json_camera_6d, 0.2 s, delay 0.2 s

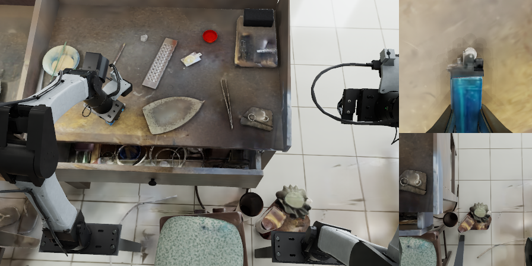R 347 -55 660, 1 -11 99, 100 3 0, 98. L -267 -57 978, 9 27 96, 85 49 -22, 20. Camera 911, 0 -37 -93
{"right": {"position": [0.347, -0.055, 0.660], "rotation": [0.034, -0.994, -0.108, 0.999, 0.034, -0.002], "gripper": 0.098}, "left": {"position": [-0.267, -0.057, 0.978], "rotation": [0.524, -0.831, 0.188, 0.847, 0.485, -0.215], "gripper": 0.020}}

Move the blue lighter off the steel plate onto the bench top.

{"right": {"position": [0.347, -0.055, 0.660], "rotation": [0.034, -0.993, -0.109, 0.999, 0.034, -0.002], "gripper": 0.098}, "left": {"position": [-0.274, -0.065, 0.985], "rotation": [0.499, -0.847, 0.186, 0.864, 0.467, -0.190], "gripper": 0.014}}
